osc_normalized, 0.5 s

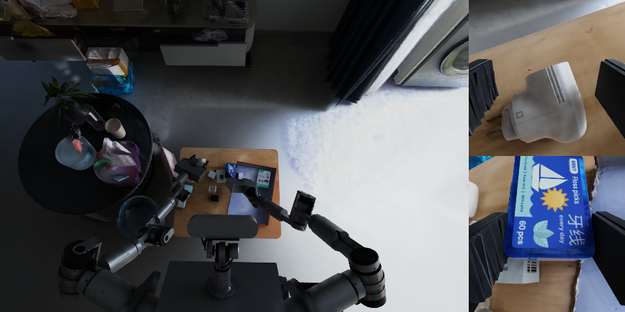R 503 -23 40, 63 40 -66, 8 -88 -46, 55. L 583 159 55, 68 -32 -66, -43 -90 -1, 72. Camera 63 -20 1529, 35 -1 -94, 2 -100 1

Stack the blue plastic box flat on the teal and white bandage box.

[-0.003, 0.012, 0.211, -0.001, 0.002, 0.002, 0.61, -0.002, 0.004, 0.175, -0.004, -0.028, 0.029, -1.00]
